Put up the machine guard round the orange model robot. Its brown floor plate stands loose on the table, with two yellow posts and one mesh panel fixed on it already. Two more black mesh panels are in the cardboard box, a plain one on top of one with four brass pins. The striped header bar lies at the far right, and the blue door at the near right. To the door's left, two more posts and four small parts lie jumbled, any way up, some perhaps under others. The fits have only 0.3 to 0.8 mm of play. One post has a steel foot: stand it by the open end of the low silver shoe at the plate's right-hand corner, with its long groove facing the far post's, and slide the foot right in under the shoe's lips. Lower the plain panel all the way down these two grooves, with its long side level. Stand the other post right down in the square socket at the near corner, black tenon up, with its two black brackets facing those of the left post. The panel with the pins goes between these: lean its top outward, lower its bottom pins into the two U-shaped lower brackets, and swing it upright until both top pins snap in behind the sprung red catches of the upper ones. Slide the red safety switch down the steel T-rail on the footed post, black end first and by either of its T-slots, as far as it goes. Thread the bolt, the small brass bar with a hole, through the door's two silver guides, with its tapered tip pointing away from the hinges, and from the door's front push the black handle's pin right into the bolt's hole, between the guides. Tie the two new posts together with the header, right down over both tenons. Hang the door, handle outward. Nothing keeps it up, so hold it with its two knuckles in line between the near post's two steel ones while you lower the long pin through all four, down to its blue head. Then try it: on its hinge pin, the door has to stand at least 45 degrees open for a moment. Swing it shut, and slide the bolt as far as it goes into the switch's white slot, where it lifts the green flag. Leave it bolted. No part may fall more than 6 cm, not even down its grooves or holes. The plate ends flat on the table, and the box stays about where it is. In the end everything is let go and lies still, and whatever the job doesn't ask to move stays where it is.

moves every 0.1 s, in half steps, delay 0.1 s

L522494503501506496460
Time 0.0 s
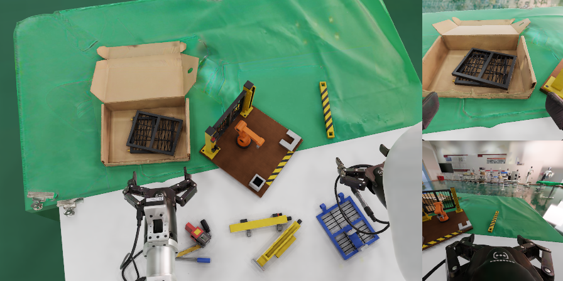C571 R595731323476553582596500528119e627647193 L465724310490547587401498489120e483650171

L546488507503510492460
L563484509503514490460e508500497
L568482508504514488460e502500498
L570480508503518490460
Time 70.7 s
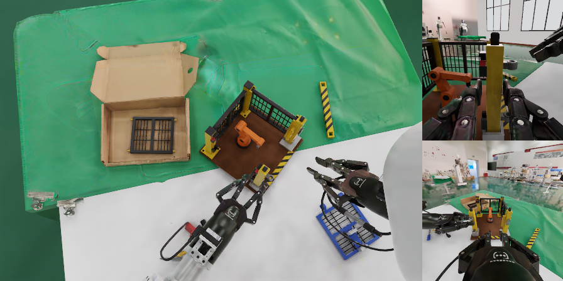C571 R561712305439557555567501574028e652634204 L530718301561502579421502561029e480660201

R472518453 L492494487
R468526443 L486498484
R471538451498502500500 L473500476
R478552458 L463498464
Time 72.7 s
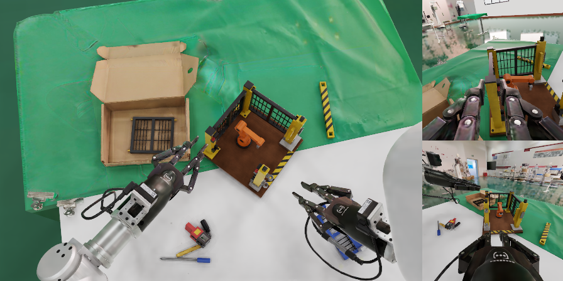C571 R554721292440557555568501573028e646636195 L492699316560524576424489564021e448640194

L441466544498500514500
L465476529499500510500
L464478527499500508500
L451478529497500510500
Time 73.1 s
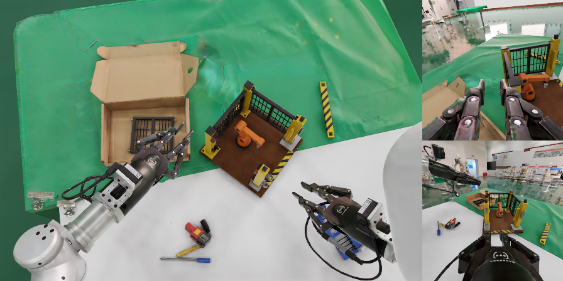C571 R554721292440557555568501573028e646636195 L483694322558530576424485564021e443635198

L436468537498498514500
L460480524499500510500
L459482518497498508500
L443482518495496509500
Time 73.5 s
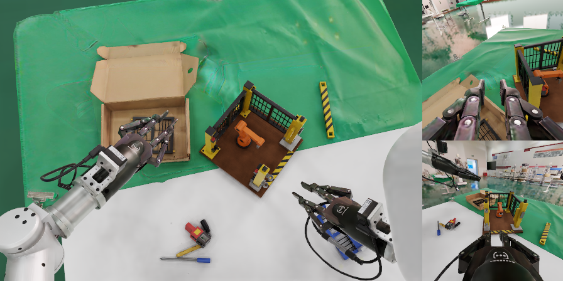C571 R554721292440557555568501573028e646636195 L474690328555536575425482564021e438629201

L426474523496494514500
L453484515499496510500
L452486511497496510500
L440486509495494509500
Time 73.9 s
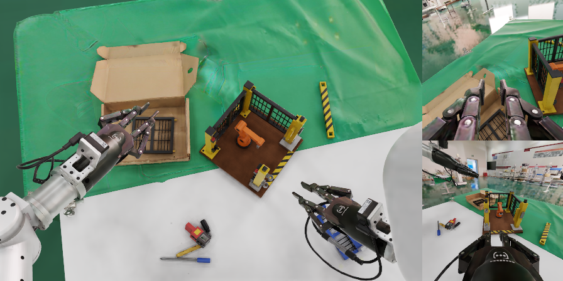C571 R554721292440557555568501573028e646636195 L463687331550542576424479562021e435624203

L423476515496490514500e488474502
L448488509497494510500
L452480511499494508500
L438484509495492509500
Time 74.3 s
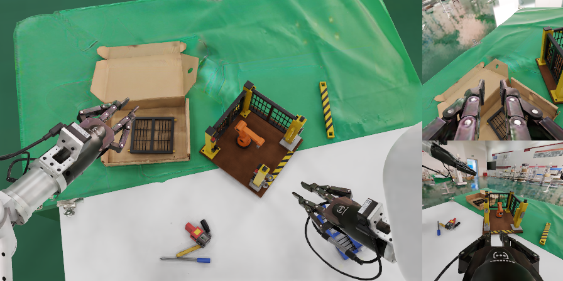C571 R554721292440557555568501573028e646636195 L452684333543547577423475559021e433620204

L424478511494492513500
L448484509497494508500
L450484509497494508500
L436486509494492511500
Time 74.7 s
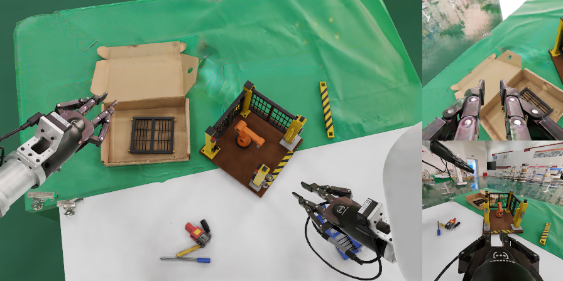C571 R554721292440557555568501573028e646636195 L441681334536553577422472556021e431615205

L423476513496492514500
L450482509497494508500
L450482509497494506500
L436484509495492509500
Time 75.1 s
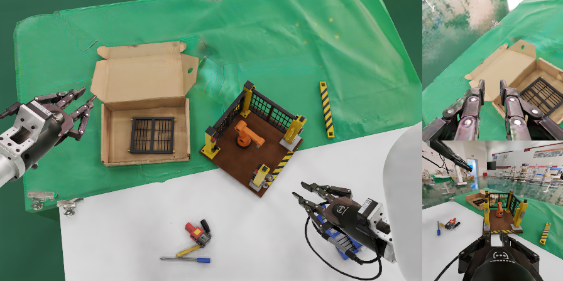C571 R554721292440557555568501573028e646636195 L429678336529558576421469553021e430612208

L425476513494490511500
L452480509497494508500
L452480511499494508500
L436484507495494509500
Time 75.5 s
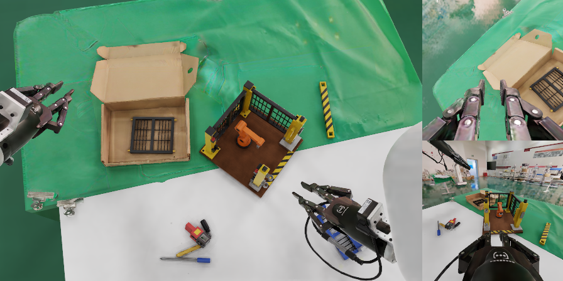C571 R554721292440557555568501573028e646636195 L417675338520562576421465550021e429610211

L429476514495492509500
L454480513499492506500
L454486507497492506500
L437494501493490509500
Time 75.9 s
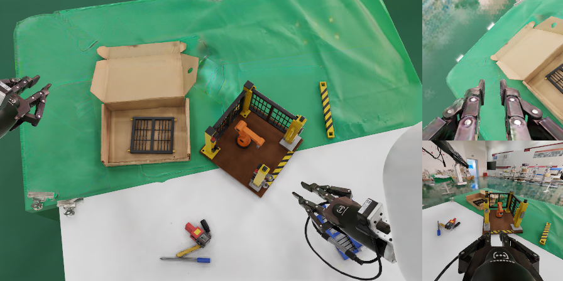C571 R554721292440557555568501573028e646636195 L404673339511567573421461548021e429609217

L434486506495488509500
L440502495493484507500
L440520483491478505500
L452522481491482505500
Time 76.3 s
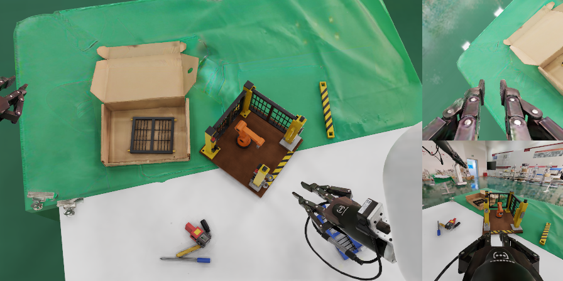C571 R554721292440557555568501573028e646636195 L393673339500571571419459541021e429608220

L461530474491482505500
L460540468492478503500
L463546464490480502500
L463546464490478502500
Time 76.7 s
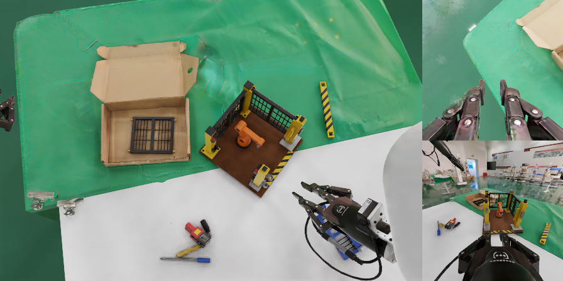C571 R554721292440557555568501573028e646636195 L384680334488574566414459531021e429608218

L459546464490476502500
L463546464488478502500
L467548465490478502500
L468552467490476501500
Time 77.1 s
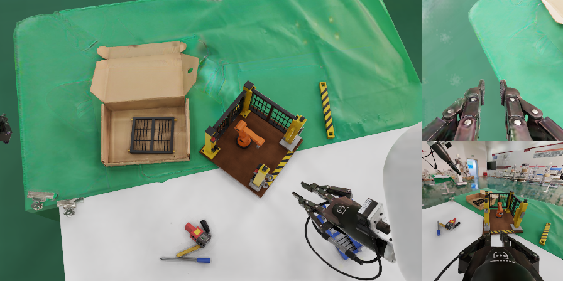C571 R554721292440557555568501573028e646636195 L374690326474579556410459516021e429608218

L476544470490482501500
L505544481492484497500
L523550483495484493500
L552550493495492491500
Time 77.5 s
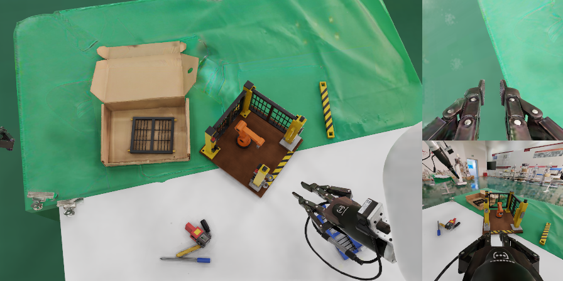C571 R554721292440557555568501573028e646636195 L374699322469582548408461506021e430610219

L561540501497496492500
L568536506499500490500
L540522500
L538520502499500496500
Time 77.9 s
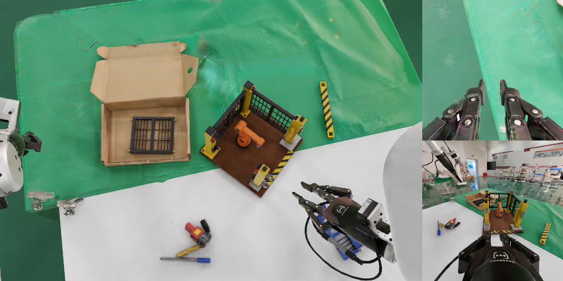C571 R554721292440557555568501573028e646636195 L384705323472584547406466505021e430612219

L554526506499498492500e506518499
L570534506499500490500
L544522502499498494500
L542522502499500494500
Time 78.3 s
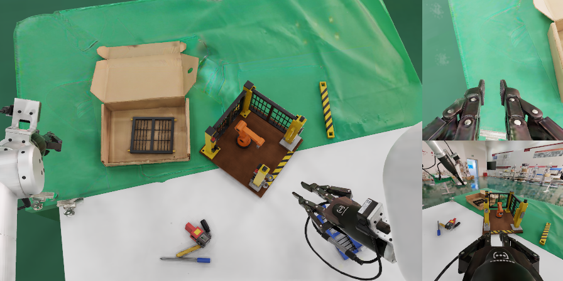C571 R554721292440557555568501573028e646636195 L395710324476585547404471504021e431615219

L556528504499500492500
L566532506499500490500
L544522502501500494500
L542522502501498494500
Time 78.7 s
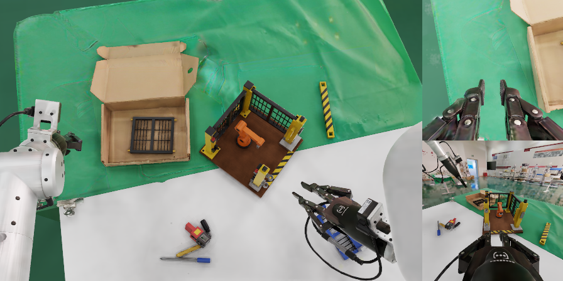C571 R554721292440557555568501573028e646636195 L406715326481586547403476504021e432617220

L554528504499498492500
L568532508499500490500
L542522502
L542524502499500494500
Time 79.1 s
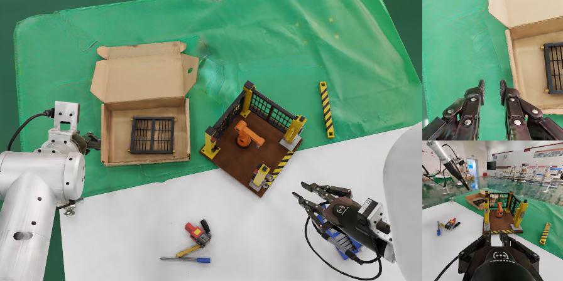C571 R554721292440557555568501573028e646636195 L416719327485586548402482502021e434620221

L554528504499498492500
L568532506499500490500
L544522502
L540522504501500496500e514524502
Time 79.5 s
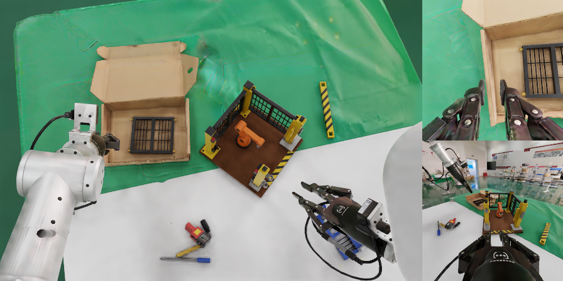C571 R554721292440557555568501573028e646636195 L427724328490587548401487502021e436624222

L552528506501498492500e519530505
L570534504500498488500
L540520502499498494500
L540518504499500494500
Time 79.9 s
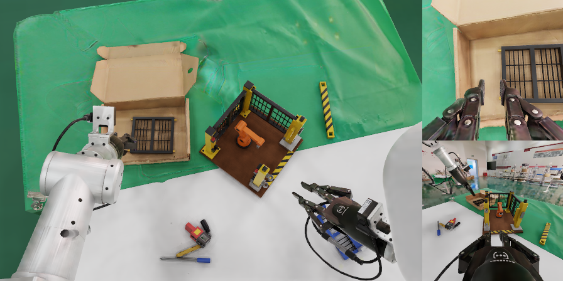C571 R554721292440557555568501573028e646636195 L439729330495587549400493502021e439629223

L544524504499498494500
L546526503499498494500
L536522501
L526516502499500496500
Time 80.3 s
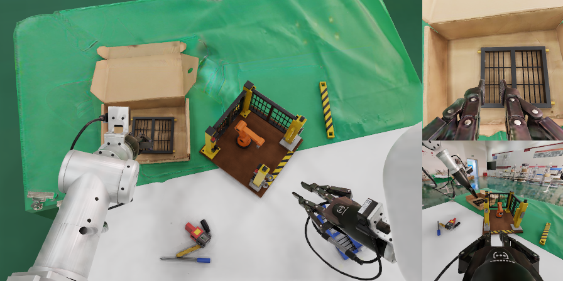C571 R554721292440557555568501573028e646636195 L447733331497587549400497501021e441632224

L524514500
L512512500500498498500
L512512500
L510510498
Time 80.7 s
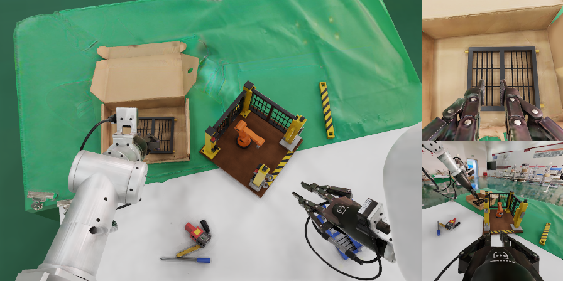C571 R554721292440557555568501573028e646636195 L452735332500587550400499501021e443634225

L508508499498500498500
L508508499
L504506501
L506506501
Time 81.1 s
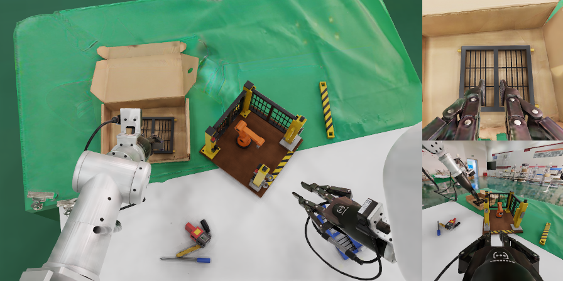C571 R554721292440557555568501573028e646636195 L455736332501587549400500501021e444635225

L504504499
L500504498
L497504495
L497504495
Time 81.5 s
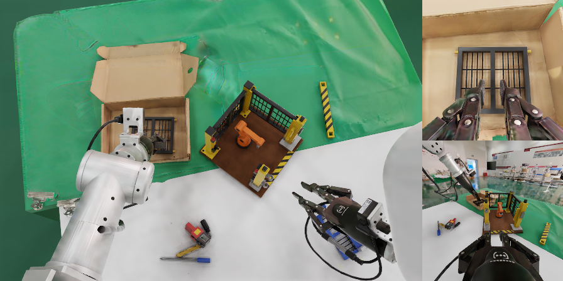C571 R554721292440557555568501573028e646636195 L456737332501587550400500501021e444635226

L495504495
L494504497
L496502497
hold
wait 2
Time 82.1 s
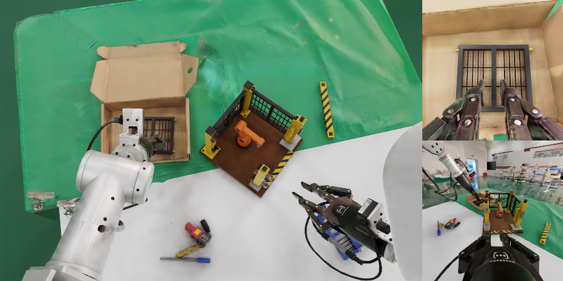C571 R554721292440557555568501573028e646636195 L455737332501587549400500501021e444635226

hold
L500504502500498498500
L499506504
L499508506
L499508508
L499510506
